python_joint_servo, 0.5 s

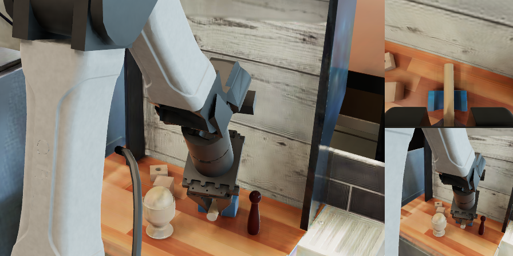R joints 6 106 50 1 -7 -9, 379 54 29, 55 18 -81, 31 -95 -1, 13. Camera -209 -288 531, 74 48 -47, 54 -84 0
arm.servo_j([0.106, 1.847, 0.869, 0.015, -0.123, -0.166])
arm.gripper.move(0.013)

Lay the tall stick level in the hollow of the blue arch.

arm.servo_j([0.108, 1.869, 0.863, 0.038, -0.122, -0.167])
arm.gripper.move(0.000)
